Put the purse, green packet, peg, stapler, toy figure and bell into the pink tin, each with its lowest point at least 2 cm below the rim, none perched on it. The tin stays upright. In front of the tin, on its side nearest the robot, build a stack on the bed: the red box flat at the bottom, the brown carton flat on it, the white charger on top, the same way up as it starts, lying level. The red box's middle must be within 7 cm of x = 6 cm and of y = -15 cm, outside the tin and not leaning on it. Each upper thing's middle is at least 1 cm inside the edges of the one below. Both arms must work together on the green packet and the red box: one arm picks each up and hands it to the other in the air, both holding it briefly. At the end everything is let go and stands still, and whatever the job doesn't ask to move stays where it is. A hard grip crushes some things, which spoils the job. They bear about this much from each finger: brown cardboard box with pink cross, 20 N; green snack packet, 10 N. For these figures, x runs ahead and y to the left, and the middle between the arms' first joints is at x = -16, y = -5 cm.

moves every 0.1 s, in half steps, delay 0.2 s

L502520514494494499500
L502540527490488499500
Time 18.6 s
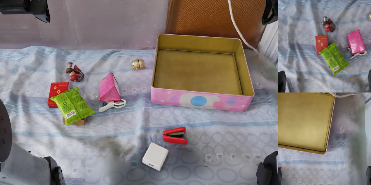C548 R577564361497590543600500507098 L441562355498588548600500504098

L504562541484480498500
L503572547480474497500
L500564542482472497500
L498564542482470497493
L500564544484470498493
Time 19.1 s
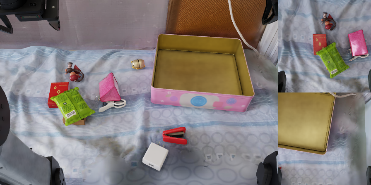C548 R577564361497590543600500507098 L443573362496593537599499512098

L502564545484472498500
L502566545482472497500
L502568545482470497500
L501562547486472498500
L503558549488472496493
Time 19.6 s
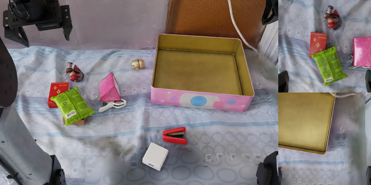C548 R577564361497590543600500507098 L444588370493597523596500528092

L504556553488472496493
L504550555491472495500
L505550561493472495500
L505546561495474495500
L507544560495476493500
